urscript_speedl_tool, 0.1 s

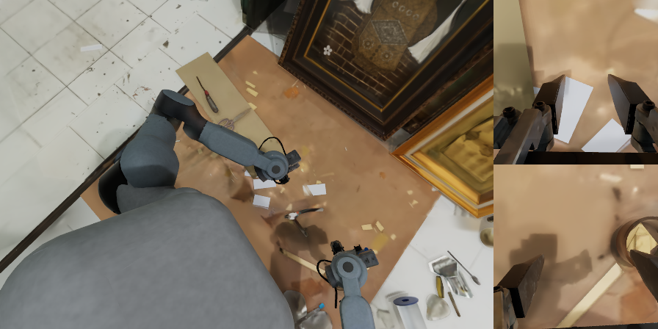R 351 1057 -53, 24 97 8, 30 0 -95, 79. L 151 1094 270, 22 97 13, 51 0 -86, 38. Camera 1199, 0 96 28, 100 0 0

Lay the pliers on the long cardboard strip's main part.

speedl(in_tool([0.046, 0.224, -0.053, 0.06, 0.30, -0.18]), a=5) # right
rq_move(23) # right
speedl(in_tool([0.016, 0.277, 0.067, -0.07, -0.15, 0.44]), a=5) # left
rq_move(157) # left
